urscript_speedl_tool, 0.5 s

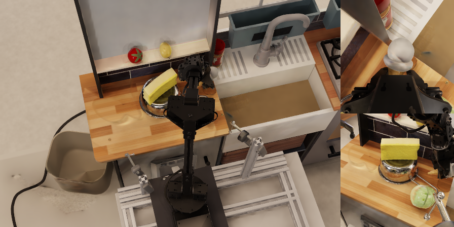R 92 1309 729, 19 96 21, 75 0 -66, 26. Camera 1360, 0 90 43, 100 0 0

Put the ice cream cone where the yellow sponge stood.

speedl(in_tool([-0.004, 0.007, -0.027, 0.00, 0.00, 0.00]), a=5)
rq_move(201)
